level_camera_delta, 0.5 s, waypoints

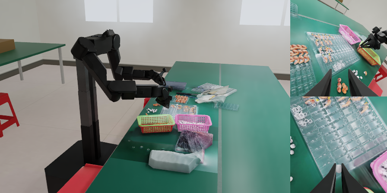R 155 719 1767, 35 85 39, 76 -2 -65, 9. L 150 665 2121, 48 25 -84, -64 -55 -54, 29. Camera 815, 0 34 94, 100 0 0

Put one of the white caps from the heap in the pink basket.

R584489397501572502496 L500500500500500500501
